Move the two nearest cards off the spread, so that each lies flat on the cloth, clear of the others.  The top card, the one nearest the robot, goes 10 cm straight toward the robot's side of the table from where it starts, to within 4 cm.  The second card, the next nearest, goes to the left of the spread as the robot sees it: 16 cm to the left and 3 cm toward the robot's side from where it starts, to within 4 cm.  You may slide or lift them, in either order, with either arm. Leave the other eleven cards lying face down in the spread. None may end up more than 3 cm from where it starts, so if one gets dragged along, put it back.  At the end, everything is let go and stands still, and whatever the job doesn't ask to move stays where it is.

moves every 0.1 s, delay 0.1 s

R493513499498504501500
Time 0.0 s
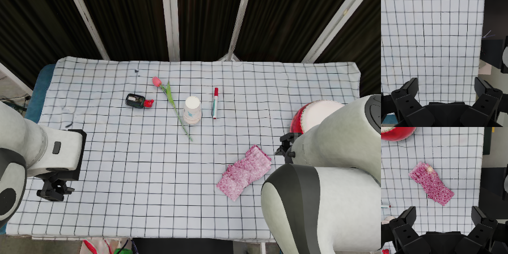C567 R557639276501600502499502400085e555555157 L432641277500600500501500400085e430556158

R487527498496508501500
R488525499497506501500
R489523501498506501500
R487523498497508502500
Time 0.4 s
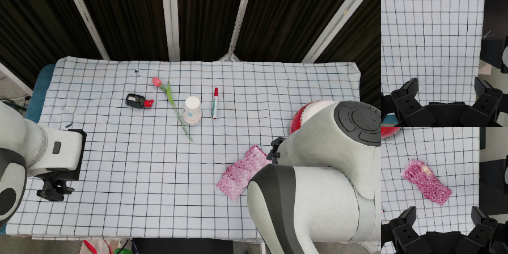C567 R552647276499600498489498401085e554553162 L432641277500600500501500400085e430556158

R484532497496509502500
R483535500496509502500
R484531500496509502500
R485530499496508501500
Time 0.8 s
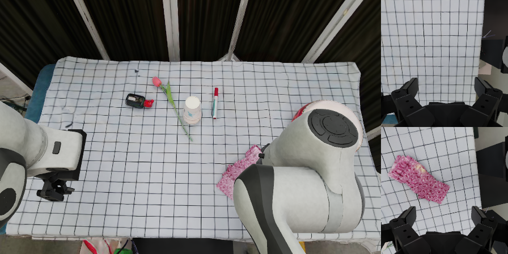C567 R546660274496600492476491403085e553551169 L432641277500600500501500400085e430556158

R484531499496509501500
R484532498496510502500
R484531499496509502500
R484531499497508502500
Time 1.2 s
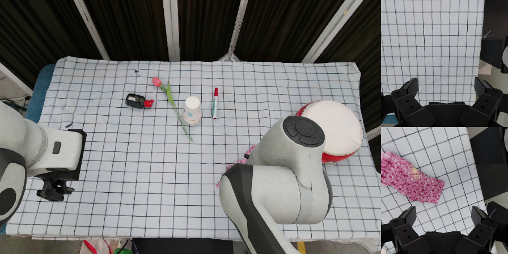C567 R540673273492599487464485408085e553548181 L432641277500600500501500400085e430556158

R483531499496509502500
R484531498496509502500
R484532499496508501500
R484531500496509501500
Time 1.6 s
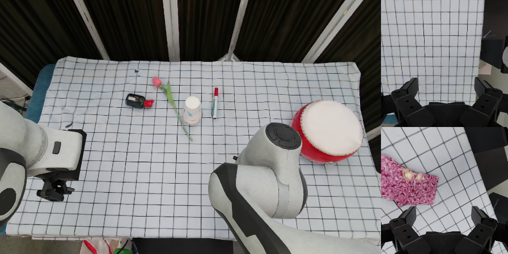C567 R534686272488598482453478414085e552548194 L432641277500600500501500400085e430556158

R484529499497508502500
R490518500498505502500
R493513500499504501500
R492512500498504501500
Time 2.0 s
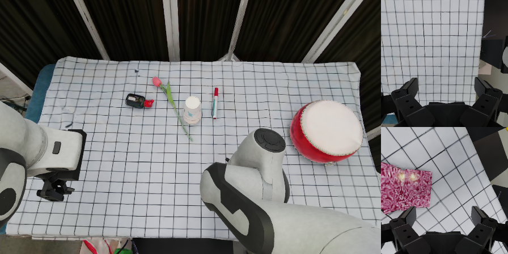C567 R530694272485597480446475420085e551548205 L432641277500600500501500400085e430556158

R491516500498504501500
R493514500498503501500
R495509500499503500500
R495507500
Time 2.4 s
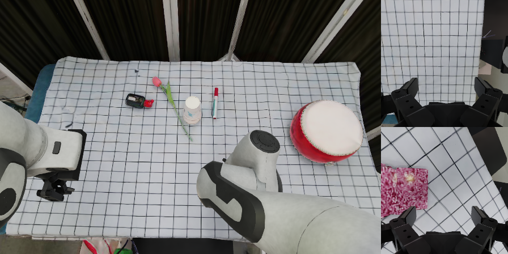C567 R527699271483596478442472424085e551550211 L432641277500600500501500400085e430556158

R495507500499502500500
R496507500499502501500
R496507500499502501500
R496507500
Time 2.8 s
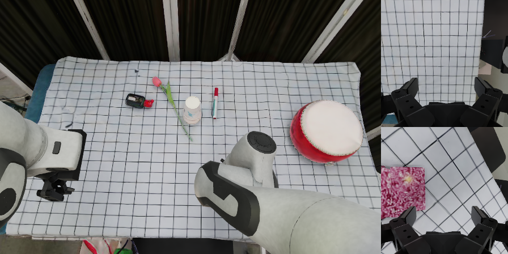C567 R526702271482596477440471425085e550550214 L432641277500600500501500400085e430556158

R497504500
R498501501
hold
hold
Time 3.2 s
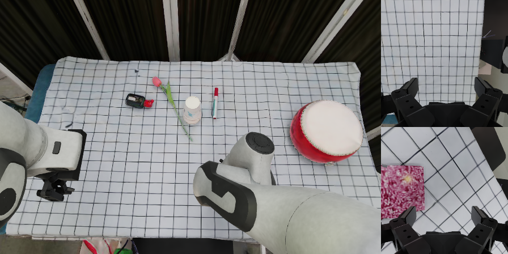C567 R525703271482596477440471426085e550552217 L432641277500600500501500400085e430556158

hold
R503513499500502500500
R506526498
R506529499
R502521501
R499506497500500501500
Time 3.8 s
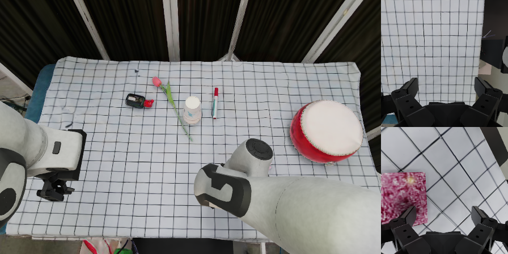C567 R527712271481596477438471427085e550554223 L432641277500600500501500400085e430556158

R501503489499500502500
R503502480498502502500
R503501478497505502500
R503500472497508503500
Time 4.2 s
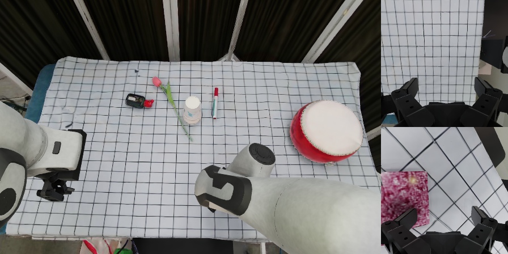C567 R528713264478594476436467430085e550554223 L432641277500600500501500400085e430556158

R503500468497509504500
R505499466497510505500
R504498467496510504500
R503498475497508504500
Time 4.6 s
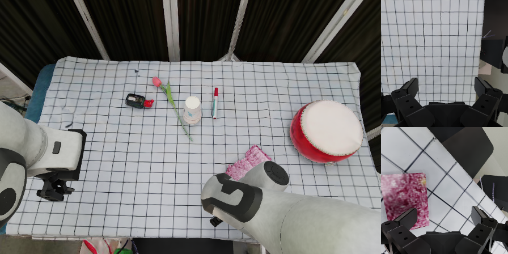C567 R529712252469592474429460442085e550552217 L432641277500600500501500400085e430556158

R503498480498506503500
R501492490500503502500
R500486496
R501485511503499496500
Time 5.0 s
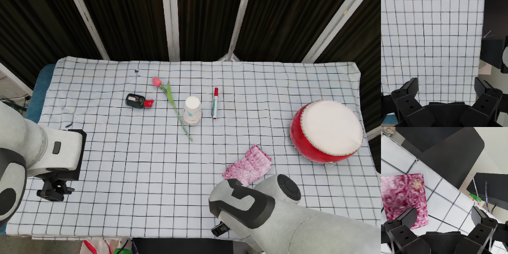C567 R530709247465590476427457446085e551550212 L432641277500600500501500400085e430556158

R504490521504499492500
R505495531504499492500
R505496534504499494500
R507497535503500495500
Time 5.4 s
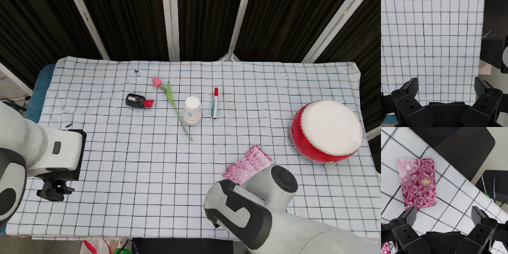C567 R531706258474595481425468443085e550549208 L432641277500600500501500400085e430556158

R506499523502500496500
R504502518501499497500
R504503518502499497500
R504504519502500497500
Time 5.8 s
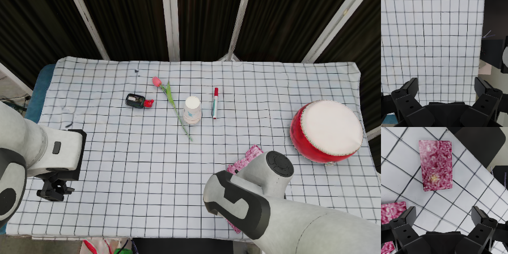C567 R533705267479596484423473442085e551550212 L432641277500600500501500400085e430556158

R503503515
R503503510501500498500
R503502510
R502502508
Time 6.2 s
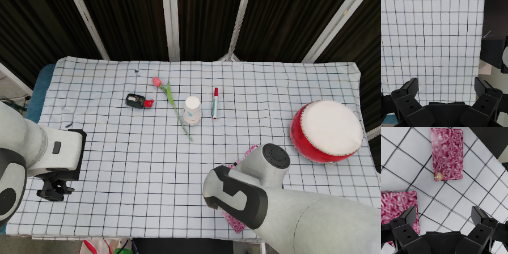C567 R533706272481597486423476441085e552551216 L432641277500600500501500400085e430556158

R502502508501499499500
R502502508
R502502508
R502502505500500499500
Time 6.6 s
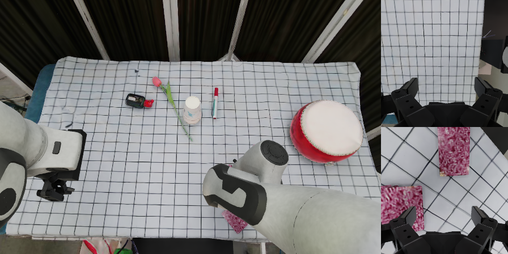C567 R534707275482597487423477441085e552552217 L432641277500600500501500400085e430556158

R502501502
hold
hold
hold
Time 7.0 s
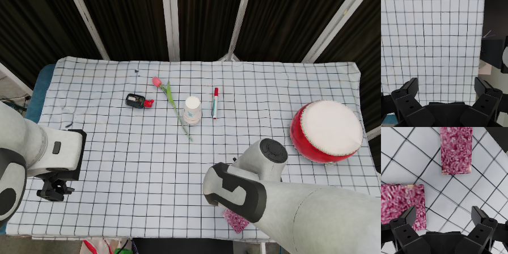C567 R534707275482597487423478441085e552552219 L432641277500600500501500400085e430556158

hold
R498506502
R496512504
R496517504
R498517503
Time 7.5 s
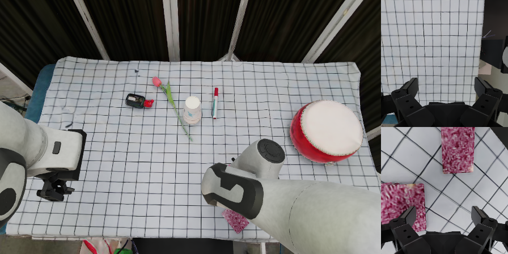C567 R533710276483598487423478440085e552553221 L432641277500600500501500400085e430556158

R495510498
R489505493
R482502488
R480502485
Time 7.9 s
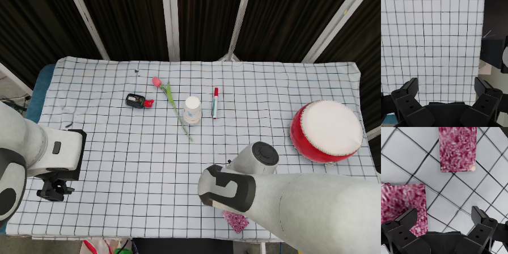C567 R530713274482598487423478440085e551555226 L432641277500600500501500400085e430556158

R475503480
R472504478
R481502485
R483501489
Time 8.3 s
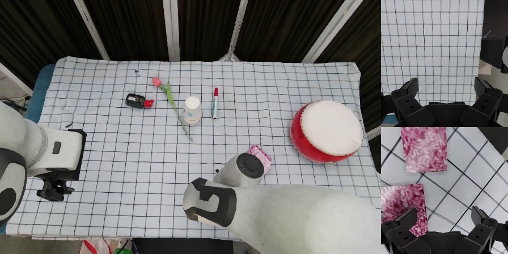C567 R521714267483598487423478440085e548555224 L432641277500600500501500400085e430556158

R482500489
R469501490
R465501494
R465501504
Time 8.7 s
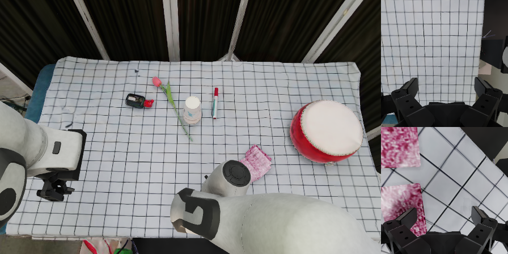C567 R510714264483598487423478440085e544555224 L432641277500600500501500400085e430556158

R466502509
R475502508
R476502507
R474502507
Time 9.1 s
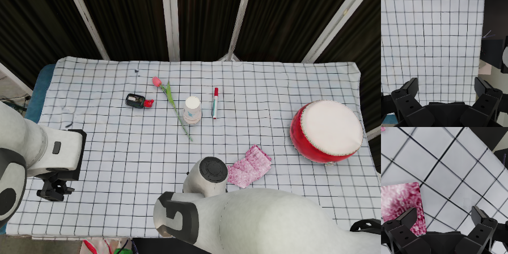C567 R499714266482598487423478440085e540557227 L432641277500600500501500400085e430556158

R471501508
R477502506
R492495503
R498487501
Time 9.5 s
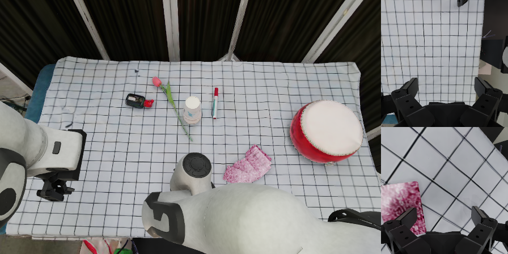C567 R490714269482598487423478440085e538558227 L432641277500600500501500400085e430556158

R504470500501500498500
R509457500503500496500
R520450502504500493500
R529451504505500492500
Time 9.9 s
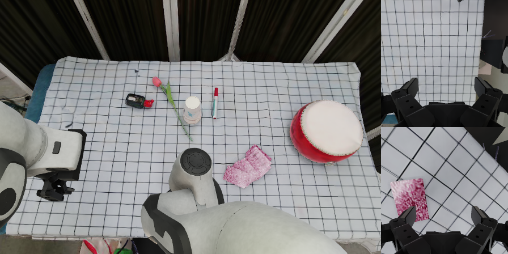C567 R493698270487599491422484440085e542552212 L432641277500600500501500400085e430556158

R538455508505500492500
R539456508505500492500
R541459508504500493500
R541461509504500494500
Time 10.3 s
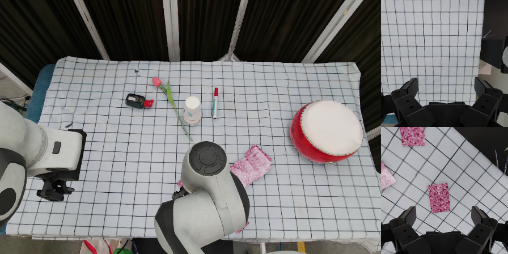C567 R509680274498600499421497439085e550548191 L432641277500600500501500400085e430556158

R525479504
R508494500
R496504498
R498502501
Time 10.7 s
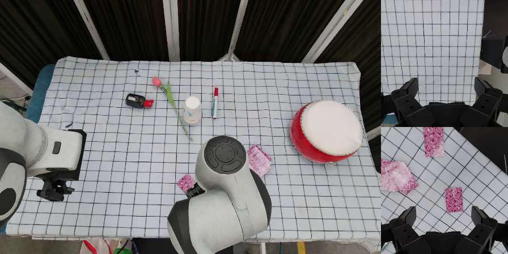C567 R515675275500600501421501439085e553548182 L432641277500600500501500400085e430556158

hold
hold
hold
hold
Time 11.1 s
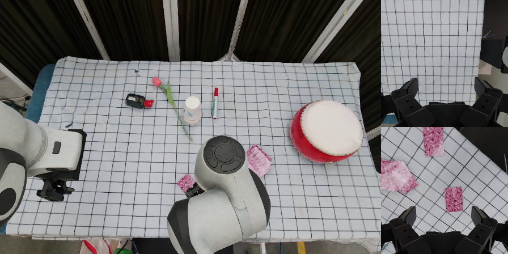C567 R515675275500600501421501439085e553548183 L432641277500600500501500400085e430556158

hold
hold
hold
hold
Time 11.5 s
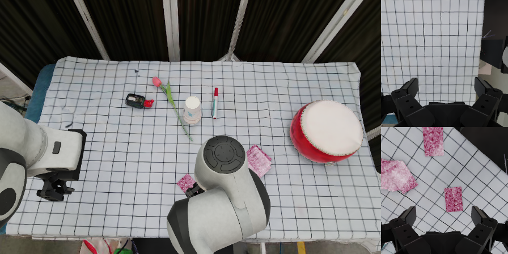C567 R515675275500600501421500439085e553548183 L432641277500600500501500400085e430556158

hold
hold
hold
hold
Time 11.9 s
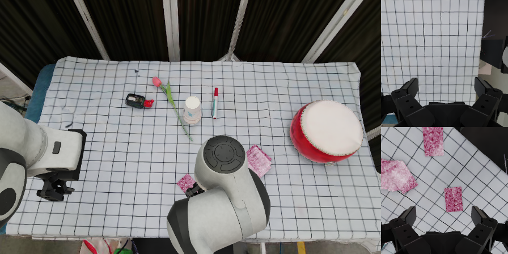C567 R515675275500600501421500439085e553548183 L432641277500600500501500400085e430556158

done
